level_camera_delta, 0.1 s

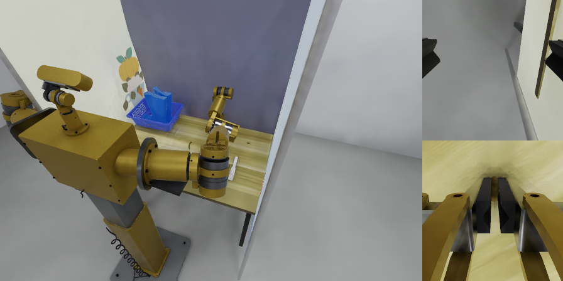R 55 978 1054, 7 99 7, 59 2 -80, 6. L -763 830 1047, -1 100 -2, 94 0 -33, 91. Camera 995, 0 69 72, 100 0 0

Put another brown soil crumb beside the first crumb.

R500494500500500500496 L500500500
